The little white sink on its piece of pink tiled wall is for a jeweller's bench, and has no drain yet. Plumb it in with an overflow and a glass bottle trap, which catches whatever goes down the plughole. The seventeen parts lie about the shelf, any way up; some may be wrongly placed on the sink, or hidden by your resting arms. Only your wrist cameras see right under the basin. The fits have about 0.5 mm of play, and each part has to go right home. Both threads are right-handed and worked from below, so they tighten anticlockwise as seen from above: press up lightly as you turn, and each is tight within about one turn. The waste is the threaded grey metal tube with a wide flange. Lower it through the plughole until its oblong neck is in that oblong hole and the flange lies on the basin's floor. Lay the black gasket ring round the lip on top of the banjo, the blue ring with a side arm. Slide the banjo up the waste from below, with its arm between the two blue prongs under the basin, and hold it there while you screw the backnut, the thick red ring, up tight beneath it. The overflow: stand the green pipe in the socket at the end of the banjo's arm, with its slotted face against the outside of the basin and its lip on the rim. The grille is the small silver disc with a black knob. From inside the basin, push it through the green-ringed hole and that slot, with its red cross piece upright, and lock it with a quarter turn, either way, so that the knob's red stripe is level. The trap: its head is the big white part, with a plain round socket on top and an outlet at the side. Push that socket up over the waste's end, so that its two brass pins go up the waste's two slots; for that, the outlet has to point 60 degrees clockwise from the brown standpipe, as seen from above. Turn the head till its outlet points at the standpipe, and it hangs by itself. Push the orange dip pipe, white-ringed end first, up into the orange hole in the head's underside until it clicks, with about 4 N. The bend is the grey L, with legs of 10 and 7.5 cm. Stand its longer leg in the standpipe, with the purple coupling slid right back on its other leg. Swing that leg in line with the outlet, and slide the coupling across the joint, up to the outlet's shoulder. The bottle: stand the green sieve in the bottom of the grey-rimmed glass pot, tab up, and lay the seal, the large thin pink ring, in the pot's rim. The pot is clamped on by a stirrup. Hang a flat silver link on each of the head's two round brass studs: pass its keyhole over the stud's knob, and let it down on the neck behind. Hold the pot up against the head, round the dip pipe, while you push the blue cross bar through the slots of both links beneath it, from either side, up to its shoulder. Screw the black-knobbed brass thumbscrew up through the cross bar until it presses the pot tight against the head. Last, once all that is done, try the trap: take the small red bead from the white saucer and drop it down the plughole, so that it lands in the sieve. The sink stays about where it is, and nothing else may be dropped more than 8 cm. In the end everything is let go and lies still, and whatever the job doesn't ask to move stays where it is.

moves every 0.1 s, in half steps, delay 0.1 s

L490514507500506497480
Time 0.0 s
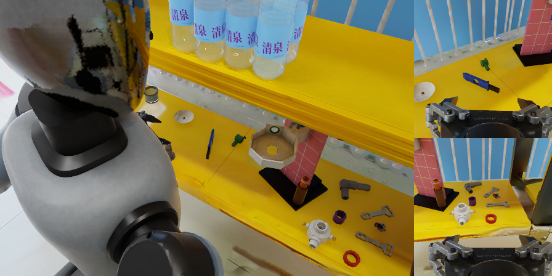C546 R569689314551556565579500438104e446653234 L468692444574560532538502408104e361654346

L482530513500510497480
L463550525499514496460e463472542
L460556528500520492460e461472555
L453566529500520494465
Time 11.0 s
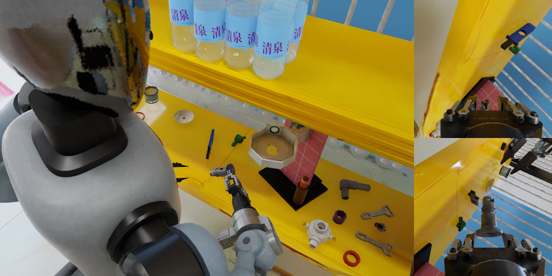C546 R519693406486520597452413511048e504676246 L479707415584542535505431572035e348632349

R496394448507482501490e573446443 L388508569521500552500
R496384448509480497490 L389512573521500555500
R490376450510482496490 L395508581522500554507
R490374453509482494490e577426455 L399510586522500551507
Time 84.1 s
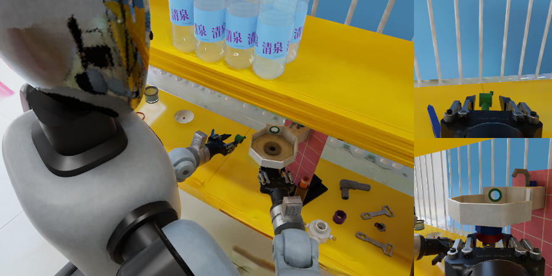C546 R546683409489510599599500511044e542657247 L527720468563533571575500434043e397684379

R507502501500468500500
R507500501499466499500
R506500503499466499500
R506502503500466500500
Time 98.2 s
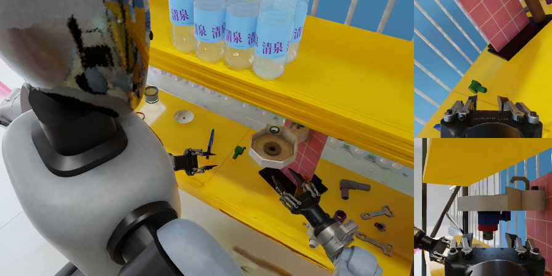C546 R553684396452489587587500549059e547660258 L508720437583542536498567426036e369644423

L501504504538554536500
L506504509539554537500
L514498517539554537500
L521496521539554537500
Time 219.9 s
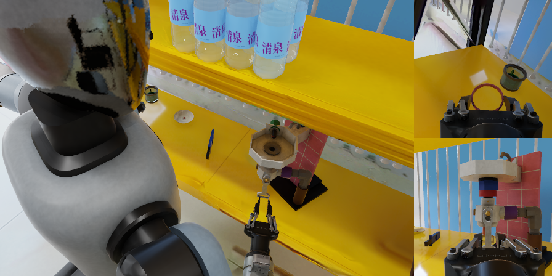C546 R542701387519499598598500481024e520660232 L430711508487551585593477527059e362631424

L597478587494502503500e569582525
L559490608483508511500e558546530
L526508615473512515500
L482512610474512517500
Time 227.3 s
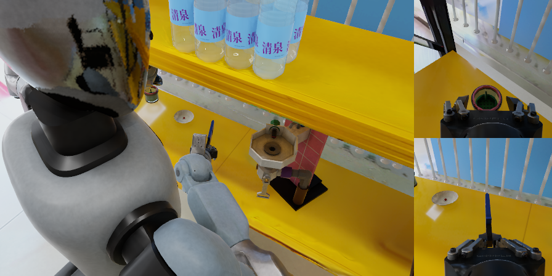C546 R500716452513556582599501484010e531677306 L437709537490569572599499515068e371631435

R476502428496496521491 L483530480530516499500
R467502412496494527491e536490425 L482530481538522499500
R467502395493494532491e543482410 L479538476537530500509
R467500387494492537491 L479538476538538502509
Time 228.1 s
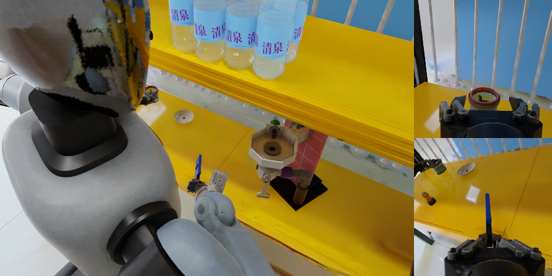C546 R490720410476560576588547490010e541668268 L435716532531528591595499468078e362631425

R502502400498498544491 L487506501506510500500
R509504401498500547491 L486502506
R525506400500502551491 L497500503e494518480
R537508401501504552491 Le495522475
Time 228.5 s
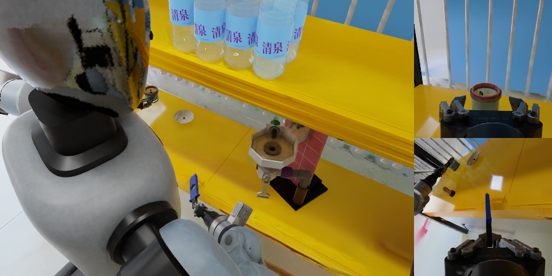C546 R490718389454547575565576492010e544656248 L434717532536525590593500463078e360634421

R559510403502510554491 L493502501
R573508409502514557491 L496500501
R595508420504518552491
R608506430507524550491e480492474 L497504500e496522476
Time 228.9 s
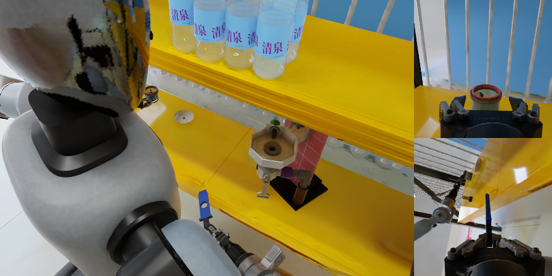C546 R503717371446522581527596492010e543647237 L434716532535525590593500464078e360636418

R615504448508528540491e479502481 L497504500e496524473
R616504461507528533491 L496498501
R605496478507526521491 L501496501
R593498487507524513491
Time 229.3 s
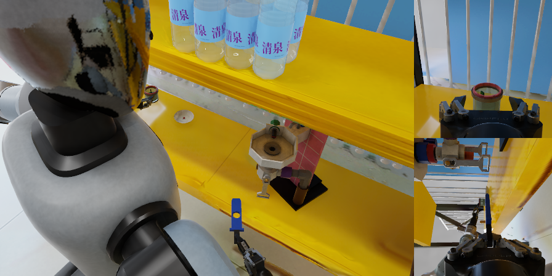C546 R526715363459504591502600496010e541646234 L433717532535526590593500464078e359638416

R565494492507516507491
R551496498506512503491 Le499518482
R525496500504508501491 Le499516484
R507500501
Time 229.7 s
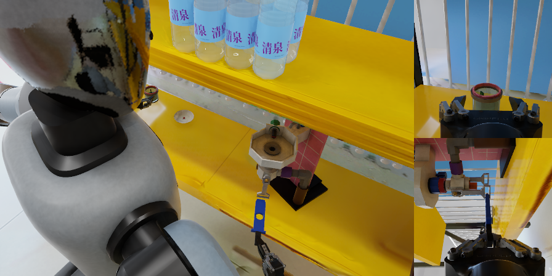C546 R536714362468499595498600500010e540647234 L433717532535526590593500464078e359639415

R499500501
hold
hold
hold
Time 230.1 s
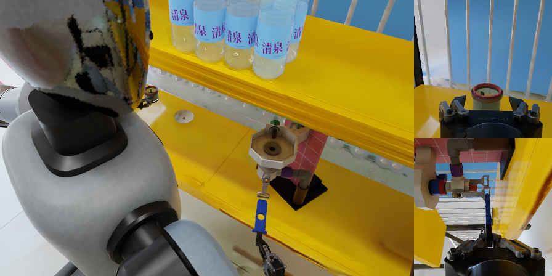C546 R536714362468499595498600500010e540647234 L433717532535525590593500464078e359640414

hold
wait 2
L507518521
L515536544500498500500
L511538545500496503495
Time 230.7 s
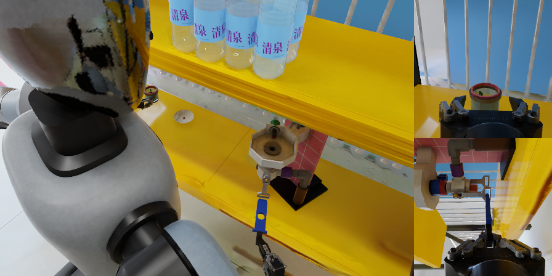C546 R536714362468499595498600500010e540647234 L435720536535525590593499464078e362643415

L508530534500498503495
L504520521500498500490
L500514514500498500493
L500508506499500501478
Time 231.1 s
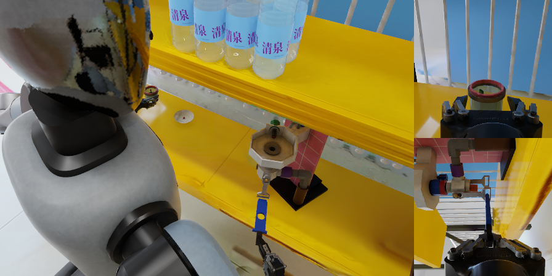C546 R536714362468499595498600500010e540647234 L437724541534525591594500465068e367649417

L497504503499500501481
L497504500500500500488
L497502500500500500491
L497502500500500500491
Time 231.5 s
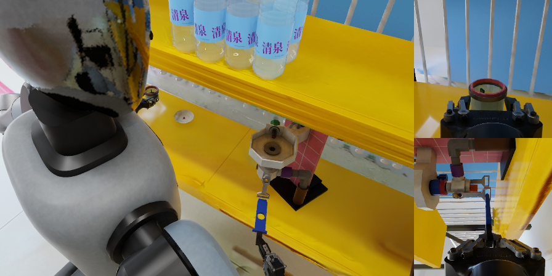C546 R536714362468499595498600500010e540647234 L437724541534526591594500465060e367649417

L497502500500500500491
L497486500
L499468499
L501442501
L504428501
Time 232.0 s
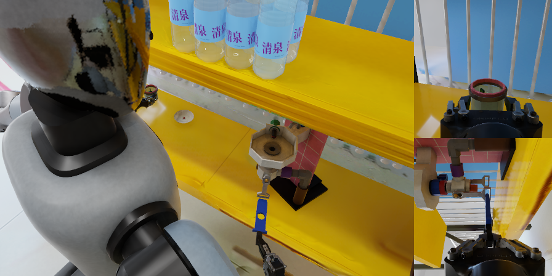C546 R536714362468499595498600500010e540647234 L436719541533526591594500466060e365646417

L504454501
L504484499
hold
hold
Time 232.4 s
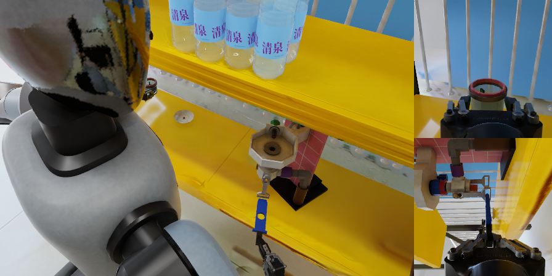C546 R536714362468499595498600500010e540647234 L436714541534526591594500465060e362641418

L503496500
L503496500
hold
hold
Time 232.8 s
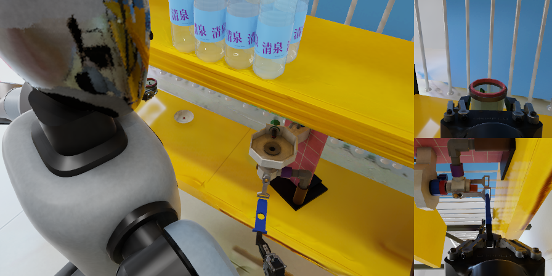C546 R536714362468499595498600500010e540647234 L437714541534526591594500465060e362640418

hold
L507502476499504501490
L513504451499508501490
L525504420497516500490
L530504400496518501490
L539506383496522501490
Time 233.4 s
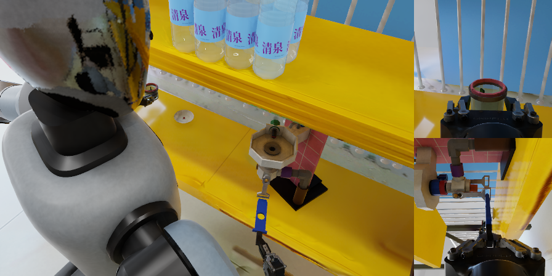C546 R536714362468499595498600500010e540647234 L440714527541528587590500457060e358636415

L548506374494524500490
L549508373494524500490e472484460
L552504373496524499490e475492455
L549504382496522499490
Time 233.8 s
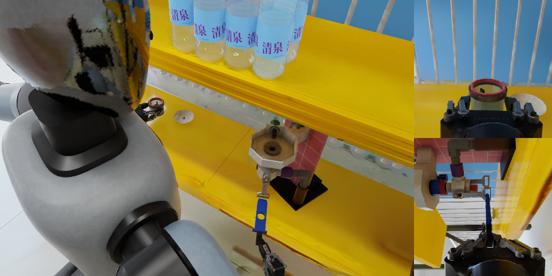C546 R536714362468499595498600500010e540647234 L450716502555530578582499443060e352631410

L550502389496524499490
L553504391496522499490
L553508394496522499490e489508469
L560504393496524499490e492514466
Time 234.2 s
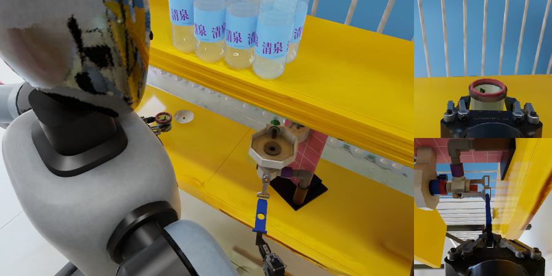C546 R536714362468499595498600500010e540647234 L461716480567531567571497430060e350630406

L560504390496524499490
L570500386496526499490
L574502385496526499490
L583498387497528497490
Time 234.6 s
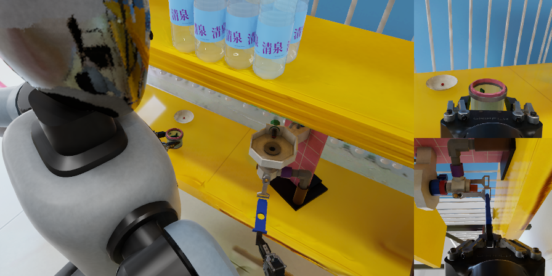C546 R536714362468499595498600500010e540647234 L474717458578533553557496418060e350632403

L586498390497528497490
L590496395497530497490
L593494397499530496490
L597494405499530496490e528554500
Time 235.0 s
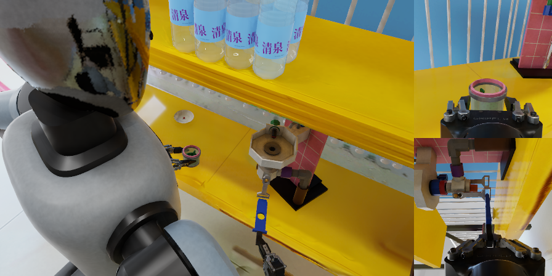C546 R536714362468499595498600500010e540647234 L492717436588532535538495408060e354639404

L602494407499532496490
L608490419501532496490
L612494426503532497490
L614496436503534497490
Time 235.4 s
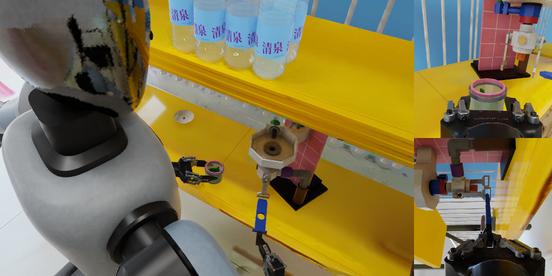C546 R536714362468499595498600500010e540647234 L513716418594531513516494401060e362651406

L616496444504534496490
L605496464504528496490
L595500474503524497490
L575502485504520499490
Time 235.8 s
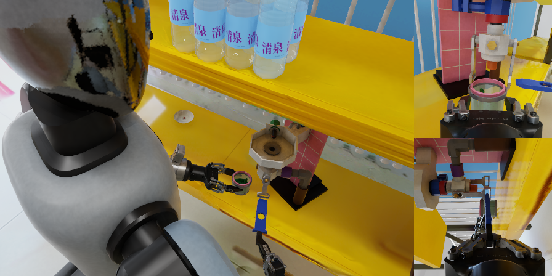C546 R536714362468499595498600500010e540647234 L534716409595529493494496400060e376663410

L559502492504516499490
L544504496504512499490
L540504497503510500490
L534504497503510500490
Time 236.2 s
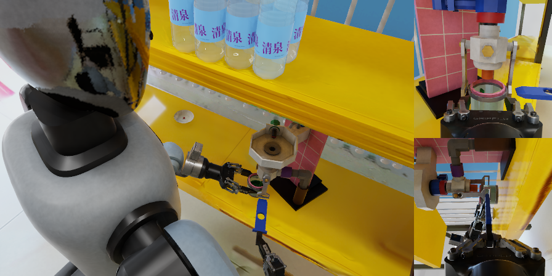C546 R536714362468499595498600500010e540647234 L544716408594529485484499401060e386668413

L533500499501508499490
L518502499
L506502497
L500504497
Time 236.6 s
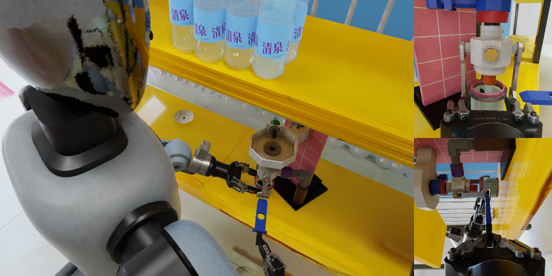C546 R536714362468499595498600500010e540647234 L548716408594528482481500402060e390670415

L501502496
L501502496
L501500496
hold
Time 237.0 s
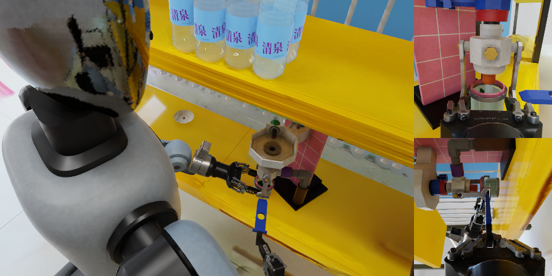C546 R536714362468499595498600500010e540647234 L548716407594529482481499402060e390670415

hold
L499498499
L497494500
L497488500
L499486501
L500484503
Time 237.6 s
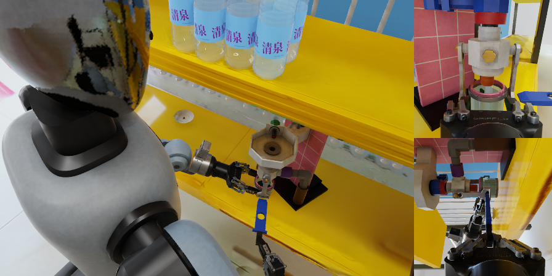C546 R536714362468499595498600500010e540647234 L548715407594529481480499402060e390669415

L500484503
L500482503
L500482503
L500484503
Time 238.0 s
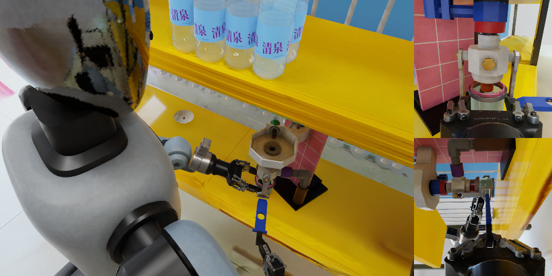C546 R536714362468499595498600500010e540647234 L548712407594529481481499402060e389669416

L500484503
L499486504
L499488504
L499492501
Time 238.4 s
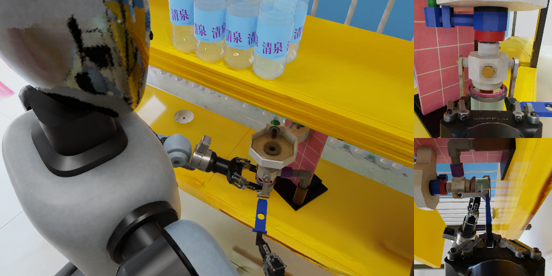C546 R536714362468499595498600500010e540647234 L548710407594529481481499402060e389668416

L499492501
L500494503
L499494504
L499494504
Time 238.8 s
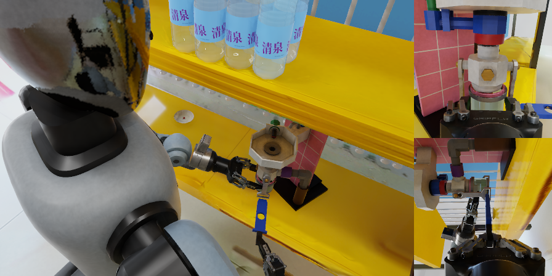C546 R536714362468499595498600500010e540647234 L548709407594529481480499402060e389668416

L499492504
L500494503
L500494503
L500496503
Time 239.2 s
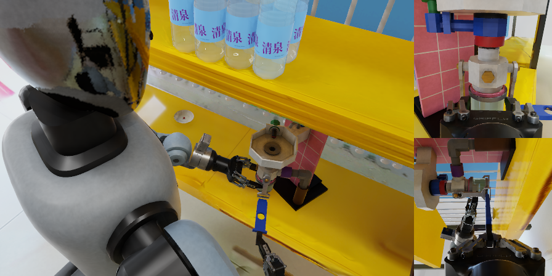C546 R536714362468499595498600500010e540647234 L548708407594529481481499402060e389668417

L500496503
L500496503
L500496503
hold
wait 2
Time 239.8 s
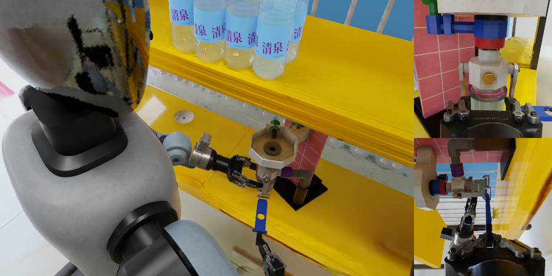C546 R536714362468499595498600500010e540647234 L548708407594528481481499402060e389668417

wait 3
L500496500
L500494500
L500492500
L500492500
L500494500
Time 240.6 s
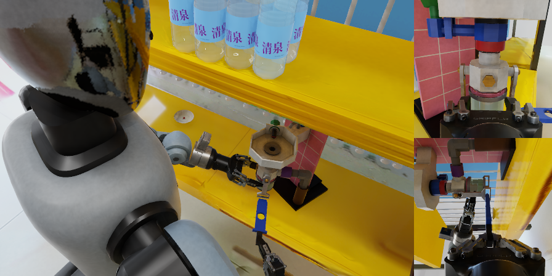C546 R536714362468499595498600500010e540647234 L548706407594529481481499402060e388668417

L500496500
L500498500
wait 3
R501498504
R503498509
R503498511
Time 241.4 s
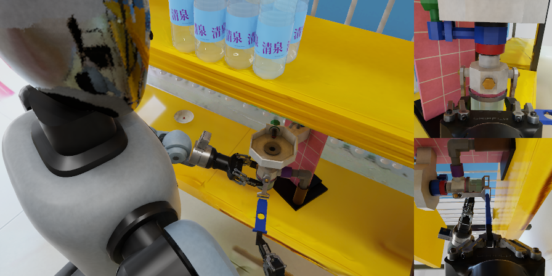C546 R536714363468499595498600500010e540647235 L548706407594528481481499402060e388667417

R503498511
R503500514
R504500516
R506498517
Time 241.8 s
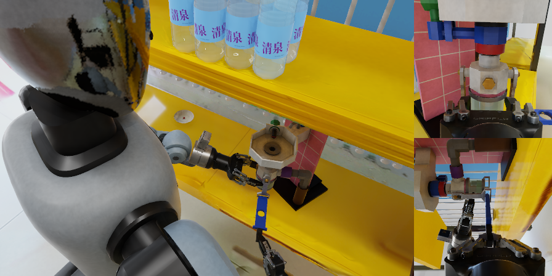C546 R537714366468499595498600501010e540648236 L548706407594528481481499402060e388667417

R506498520e513500513
R505498525e514504517
R505500531
R508500537
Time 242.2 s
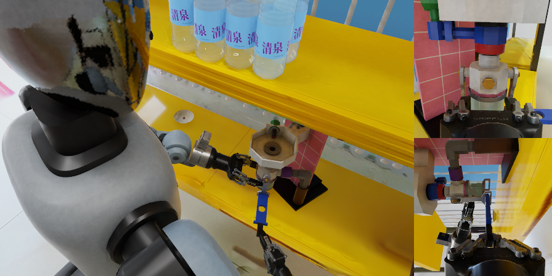C546 R538714370468499595498600500010e542650239 L548706407594528481481499402060e388667417

R511498543
R511496545
R511496545
R510498541
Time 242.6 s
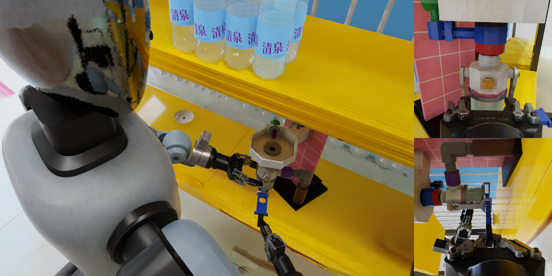C546 R539714379468499595498600500010e543653243 L548706407594528481481499402060e388667417

R511498537
R508498528e515502521
R507498521e518498519
R506498517
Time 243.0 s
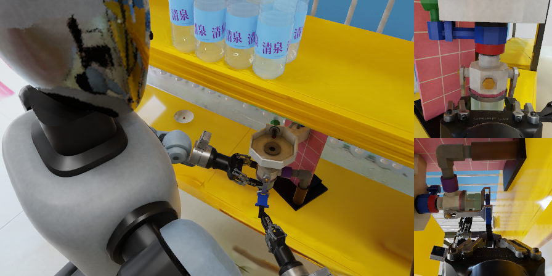C546 R541714385468499595498600500010e544656248 L548706407594528481481499402060e388667417

R506498517
R504498516
R504498516
R504498516
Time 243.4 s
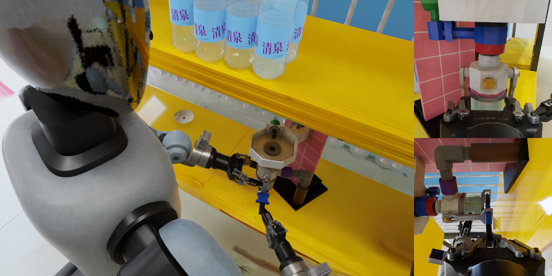C546 R541714388468499595498600500010e546656250 L548706407594528481481499402060e388667417

R504498516e514496514
R504498516e517494514
R503498514
R503498514
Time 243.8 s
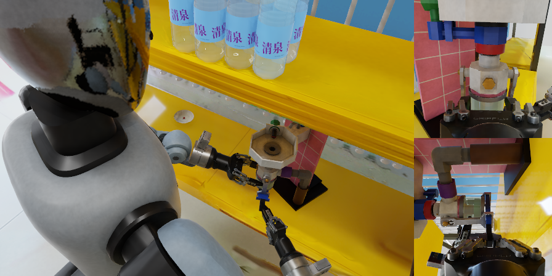C546 R542714391468499595498600500010e547656253 L548706407594528481481499402060e388667417

R504498513
R503498511
R504498510
R503498506e510494507
